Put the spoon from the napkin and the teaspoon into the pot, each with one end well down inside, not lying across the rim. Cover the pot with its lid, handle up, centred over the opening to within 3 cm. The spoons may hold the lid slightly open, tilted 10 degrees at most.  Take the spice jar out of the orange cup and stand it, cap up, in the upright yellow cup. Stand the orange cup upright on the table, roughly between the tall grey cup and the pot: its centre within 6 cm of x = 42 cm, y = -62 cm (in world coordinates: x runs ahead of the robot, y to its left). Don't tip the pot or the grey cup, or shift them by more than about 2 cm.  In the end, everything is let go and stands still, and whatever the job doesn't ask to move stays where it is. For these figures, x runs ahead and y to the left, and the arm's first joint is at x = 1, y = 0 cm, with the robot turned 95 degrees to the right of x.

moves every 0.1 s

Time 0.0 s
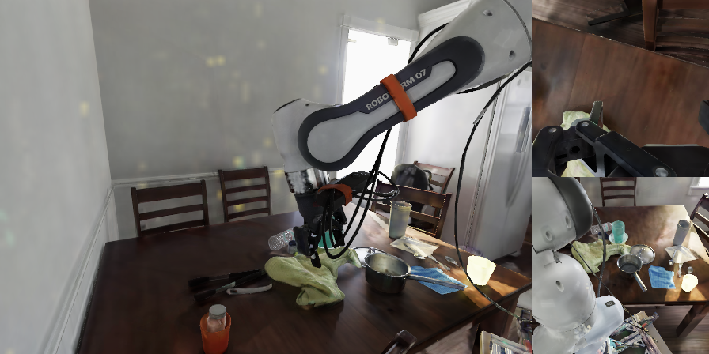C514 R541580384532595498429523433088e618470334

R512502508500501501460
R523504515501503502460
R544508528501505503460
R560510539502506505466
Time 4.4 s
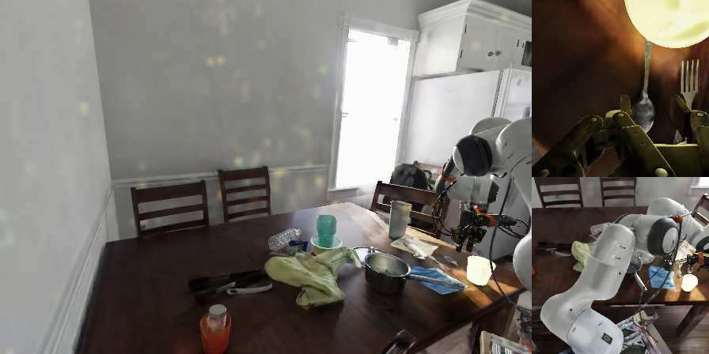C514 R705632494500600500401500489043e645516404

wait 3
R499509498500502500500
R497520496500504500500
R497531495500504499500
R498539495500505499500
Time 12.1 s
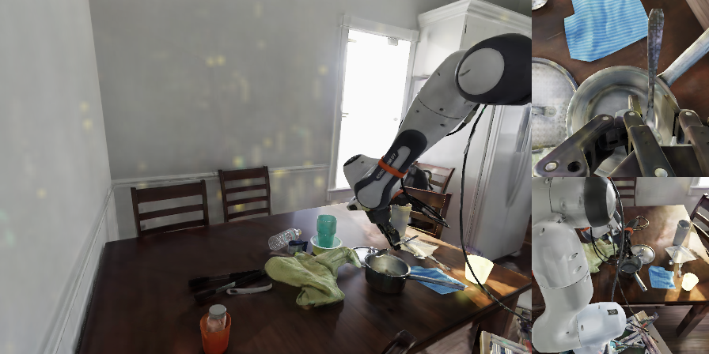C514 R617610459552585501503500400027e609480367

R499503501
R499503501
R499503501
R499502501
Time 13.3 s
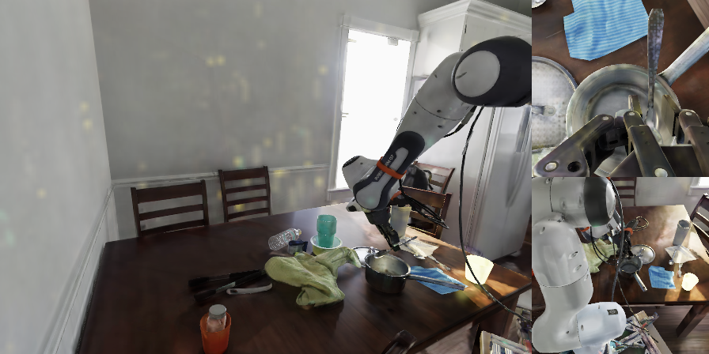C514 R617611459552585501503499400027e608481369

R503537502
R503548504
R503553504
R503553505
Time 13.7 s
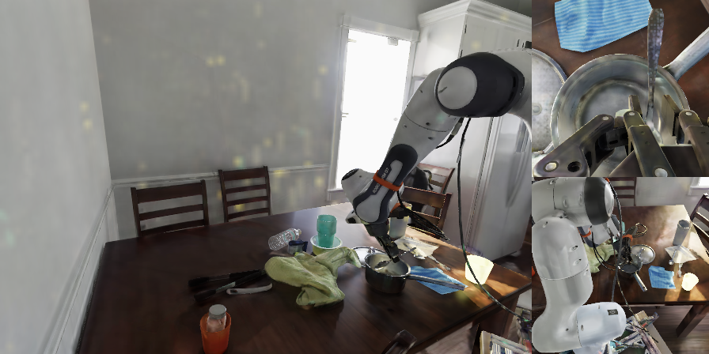C514 R617623458553585500504497400027e605485374

R502545506503501501490
R500537507503501501490
R500528507504502501490
R499523506504502501490
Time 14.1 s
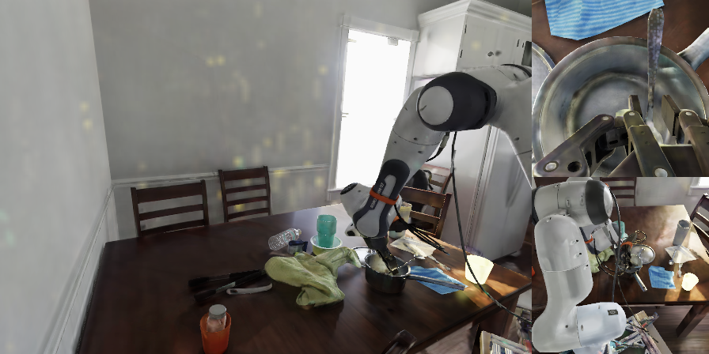C514 R618633458553585500504497400027e601491380

R499515506504502501490
R499510505503501501490
R499505505503501501490
R499503504503501502490
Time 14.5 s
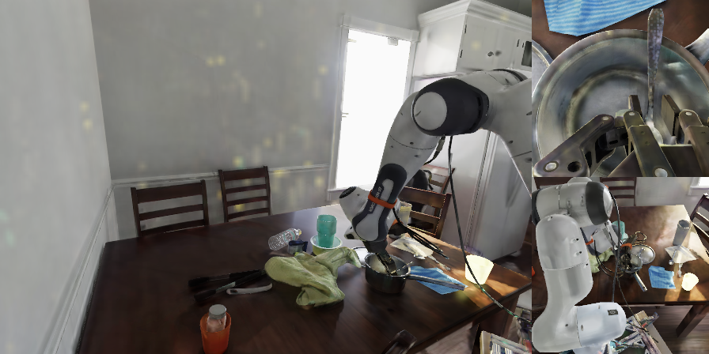C514 R617636459554584500504497400027e600492381

R500503504503501502490
R500503503503501502490
R501503502
R501502500
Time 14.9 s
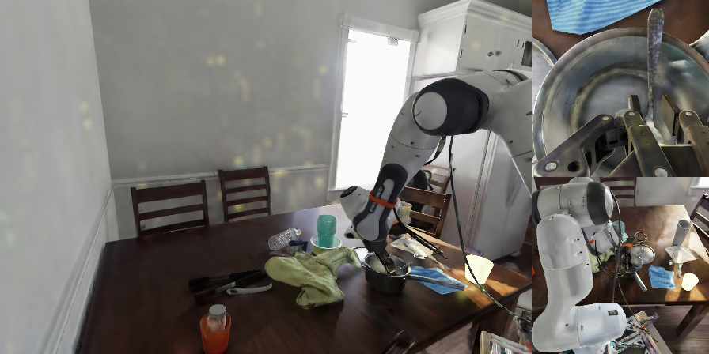C514 R617636460552585501503499400027e601493382

hold
R501501498
R500500497
R500500498
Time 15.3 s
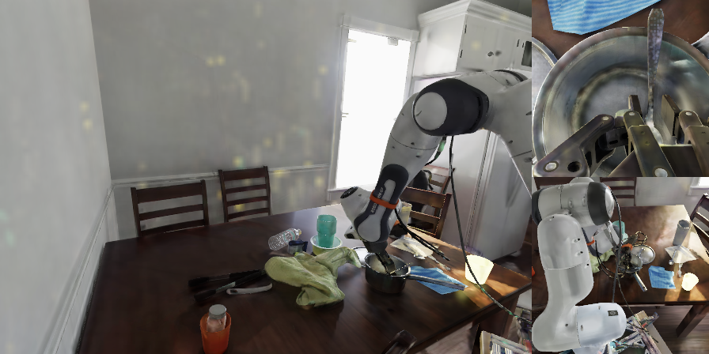C514 R617637460552585501503500400027e601493382

R500499498
hold
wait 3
R500498500500500500514
R500498500500500500514
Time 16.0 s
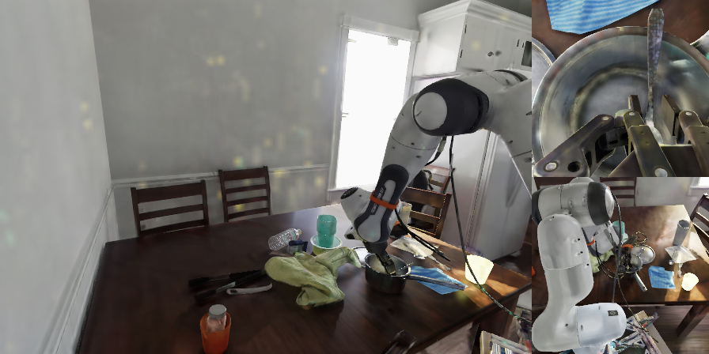C514 R617637459552585501503500400030e601493382

R500498500500500500514
R500498500500500500507
R497485500
R494473499
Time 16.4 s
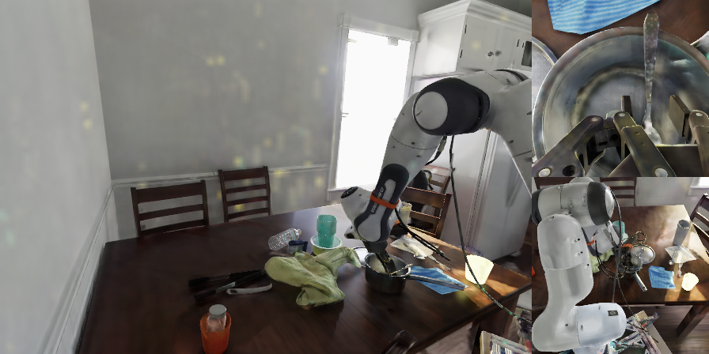C514 R617636460552586502503501400041e601492381

R490455499
R488441496499501499500
R500439505501511502500
R513442515503520506500
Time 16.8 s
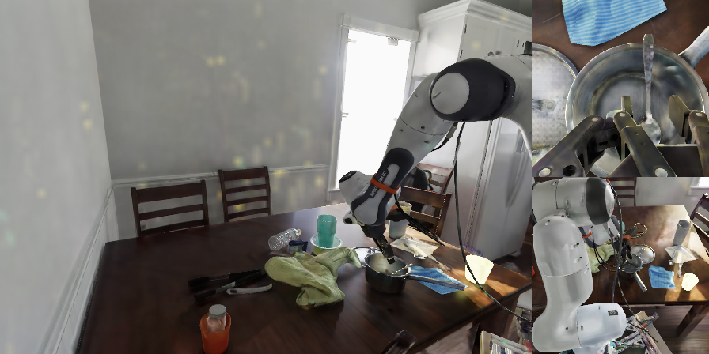C514 R615621462551586502497504400041e605486376

R533462529505532510500
R549481541507540513500
R558497548508545514500
R560507552509546513500
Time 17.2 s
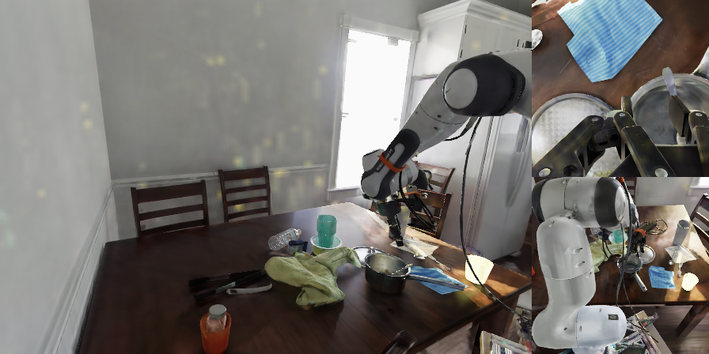C514 R629611472536593494459510410041e613485377

R557512555509547513500
R552515558509547513500
R550516560509546513500
R550516561508546514500
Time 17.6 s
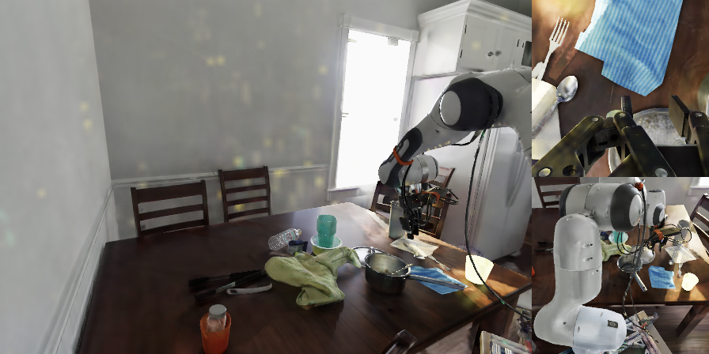C514 R649612487518598492420510441041e620492387

R547521564508543513500
R545526567508541512500
R536536569506534510500
R528545570505529509500
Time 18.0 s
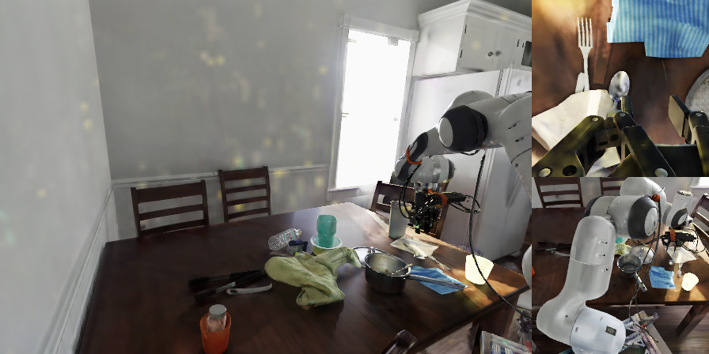C514 R665616503505600498402505480041e629504398

R518551567504521506500
R512554563503516504500
R505547552501511503500
R500539543501507503500
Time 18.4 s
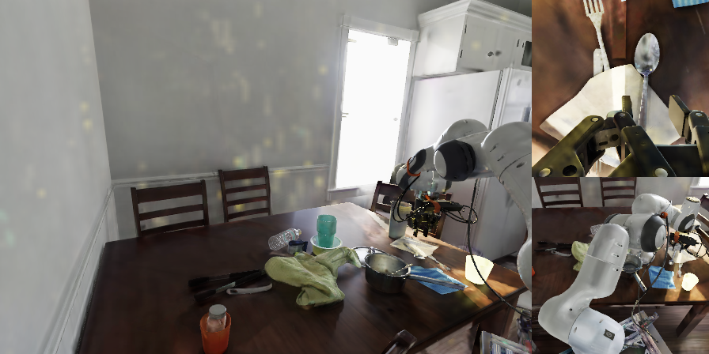C514 R673627517503600502400503499041e635522408

R495527530500503503500
R492518520500501503500
R489512513499500504500
R488509508499499504500
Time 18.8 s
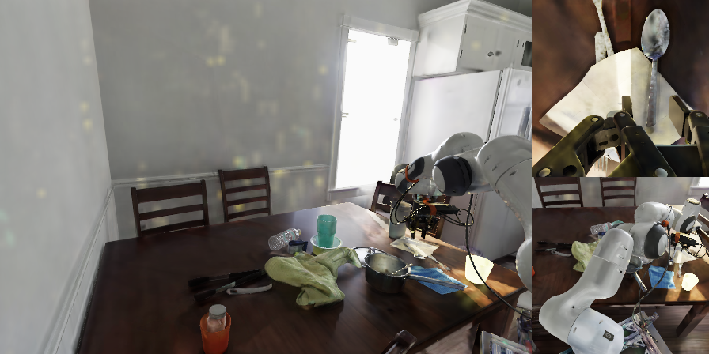C514 R674631522503600503400503501041e638531410

R487509506499499504500
R488510504498499504500
R490509504499499503500
R494505505
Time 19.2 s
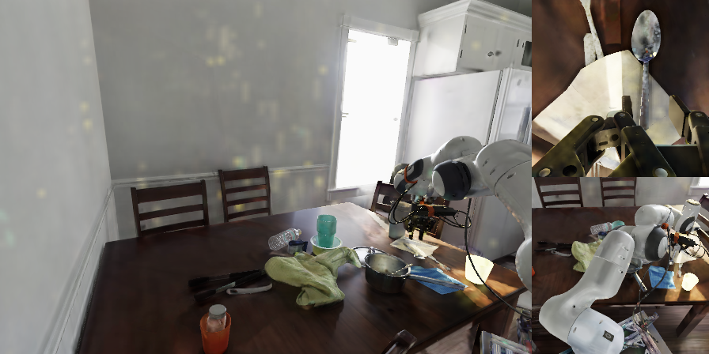C514 R671633522500600501400500501041e638534411

R497500505
R499496504
R500495502
R500496500
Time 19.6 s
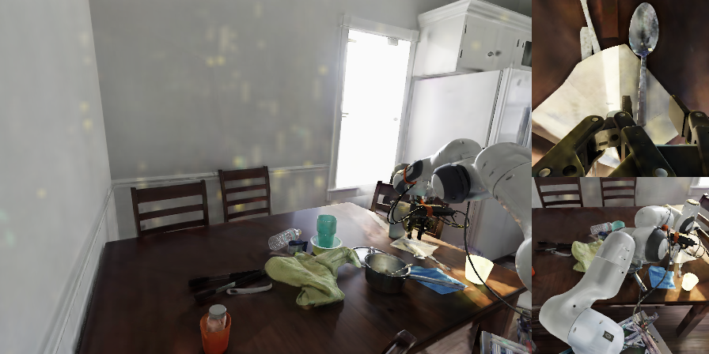C514 R671633524500600502400500501041e638535411

R500498499
R500500498
R500500498
R500500498
R500500498
R500500498
R500500498
R500500498
R500500498
R500500498
R499510496499499500492
R499520495498498500492
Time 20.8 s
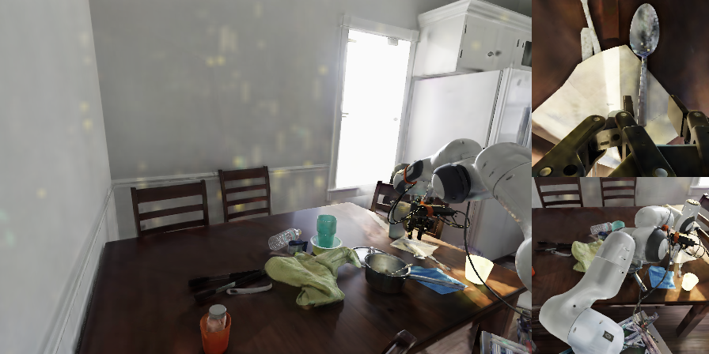C514 R671634523500600501400500500036e639536411

R499527496498498500494
R500532498
R501530501
R503527506
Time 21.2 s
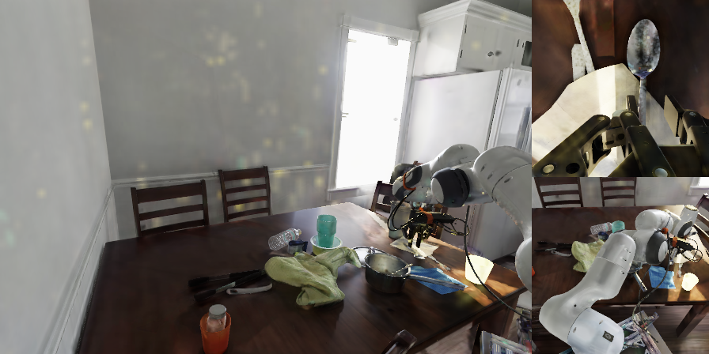C514 R670642520498600497400498499032e639539412

R504520510503500498500
R504516512503500498500
R504510512503500498500
R504506512503500498500
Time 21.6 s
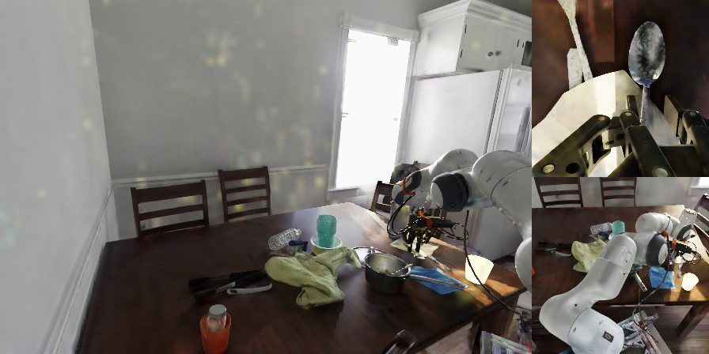C514 R670646520498600497400498499032e639542412

R504503512503500498500
R504502512503500498500
R503502511503500498500
R503503510503500498500
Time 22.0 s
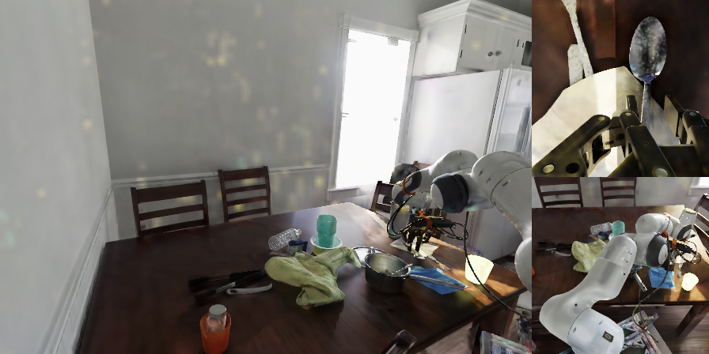C514 R670646521499600498400499499032e639543412

R503504509503500498500
R503503506
R502502504
hold
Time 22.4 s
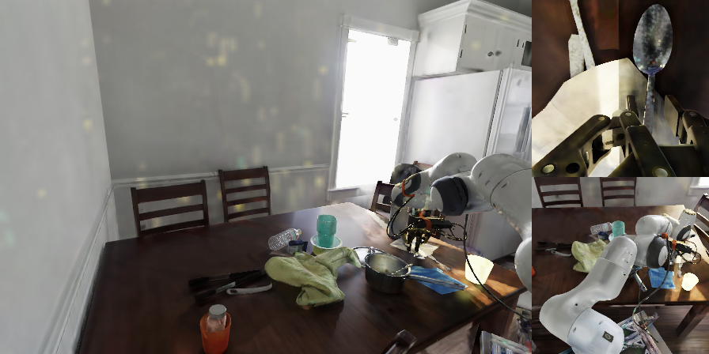C514 R670647523500600500400500498032e639544412

hold
hold
hold
hold
